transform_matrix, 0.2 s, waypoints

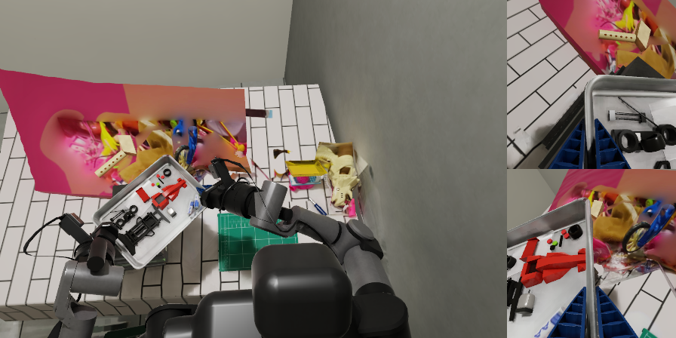R 418 190 301, 45 71 -54, 62 -69 -37, 9. L 305 476 297, 62 31 -72, 65 -72 25, 9. Camera 8 44 1285, 43 -2 -90, -5 -100 0
right matrix: 0.636 0.623 0.455 0.418 0.168 -0.688 0.706 0.190 0.753 -0.373 -0.542 0.301; gripper: 0.009
left matrix: 0.439 0.649 0.621 0.305 0.622 -0.718 0.311 0.476 0.648 0.250 -0.719 0.297; gripper: 0.009

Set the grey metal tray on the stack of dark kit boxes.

right matrix: 0.638 0.638 0.431 0.417 0.189 -0.673 0.715 0.205 0.747 -0.375 -0.550 0.295; gripper: 0.000
left matrix: 0.421 0.668 0.614 0.298 0.633 -0.701 0.328 0.488 0.649 0.250 -0.718 0.296; gripper: 0.000
